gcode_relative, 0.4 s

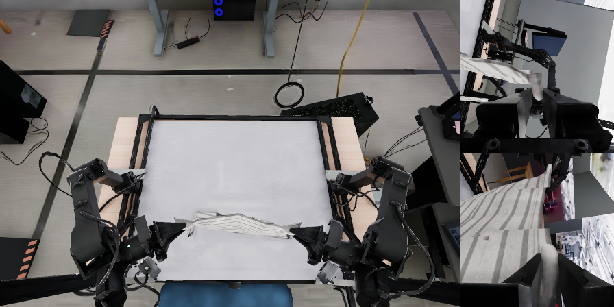R -227 -142 419, 40 91 -11, 21 2 98, 12. L -219 142 423, 43 -90 -11, 21 -1 98, 12. Camera -295 19 1035, 42 0 -91, 1 -100 0

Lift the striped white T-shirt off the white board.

T1 G91 G1 X-5.5 Y-0.3 Z-3.3 A0.5 B0.4 C0.5 S0.0
T2 G91 G1 X-6.1 Y0.2 Z-3.4 A0.0 B-0.4 C-0.6 S0.0
